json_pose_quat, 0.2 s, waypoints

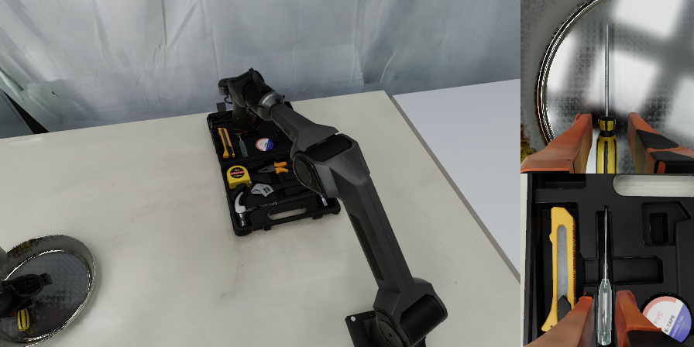R 556 -117 78, 37 2 -93, 4 -100 0, 16. L 211 398 21, 19 7 -98, 33 -94 0, 29. Camera -92 -15 717, 60 -15 -78, -21 -98 2
{"right": {"position": [0.556, -0.117, 0.078], "rotation": [0.004, -0.981, -0.022, -0.191], "gripper": 0.016}, "left": {"position": [0.211, 0.398, 0.021], "rotation": [0.017, -0.981, -0.167, -0.099], "gripper": 0.029}}

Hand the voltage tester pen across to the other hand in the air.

{"left": {"position": [0.211, 0.398, 0.022], "gripper": 0.030}}
